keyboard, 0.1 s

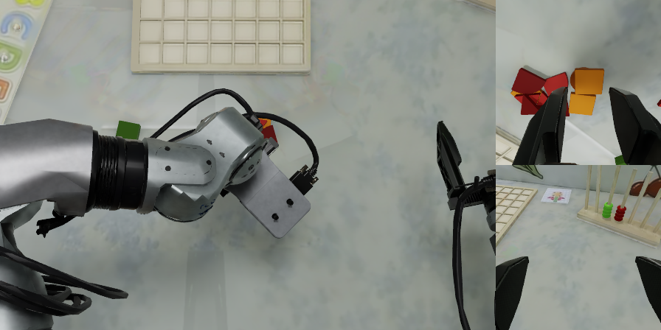R 241 576 117, -16 32 94, 99 1 17, 82. L -17 652 79, 2 100 -1, -71 0 -70, 32. Camera 686, 0 99 13, 100 0 0

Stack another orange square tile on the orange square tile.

L> f3 x1
